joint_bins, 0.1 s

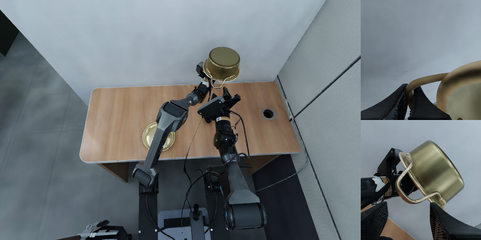R joints -2 48 -21 22 -17 -68, 298 -169 269, 99 -8 -10, 2 -67 74, 51. L joints -36 137 -93 7 -62 -82, 523 -225 242, 70 -59 40, -46 6 89, 9. Camera -171 11 931, 47 -1 -88, -4 -100 -1

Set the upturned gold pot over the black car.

116 131 112 124 158 148 182 125 135 118 126 128 131 0
